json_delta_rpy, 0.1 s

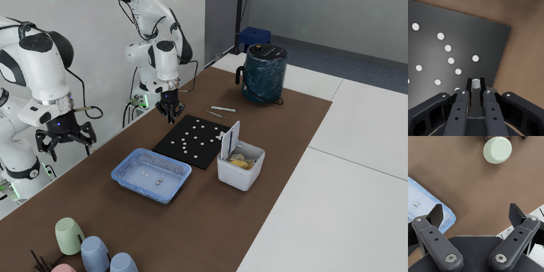R 430 -444 321, 0 0 -100, -66 -75 0, 88. L 393 78 127, 3 0 -100, -95 -32 -3, 13. Camera 1109 -836 943, -40 68 -62, 85 52 1

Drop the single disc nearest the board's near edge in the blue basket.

{"left": {"position": {"x": 4.7, "y": -27.4, "z": -0.4}, "rotation": {"roll": -0.1, "pitch": 0.1, "yaw": -0.1}, "grip": 0.00}}
